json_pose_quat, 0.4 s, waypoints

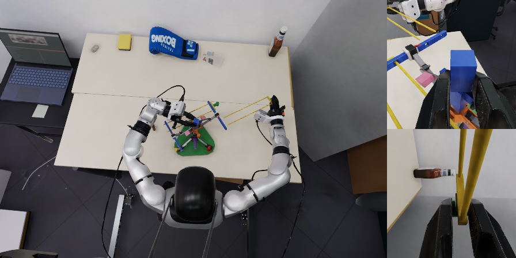R 456 -321 214, 100 4 -6, 6 0 100, 14. L 310 16 246, -24 -93 -27, -97 24 3, 19. Camera -13 14 1079, 33 1 -94, 6 -100 1
{"right": {"position": [0.456, -0.321, 0.214], "rotation": [0.472, 0.506, 0.524, 0.496], "gripper": 0.014}, "left": {"position": [0.310, 0.016, 0.246], "rotation": [0.483, 0.497, -0.622, 0.365], "gripper": 0.019}}

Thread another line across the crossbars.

{"right": {"position": [0.455, -0.321, 0.213], "rotation": [0.472, 0.508, 0.522, 0.497], "gripper": 0.000}, "left": {"gripper": 0.000}}
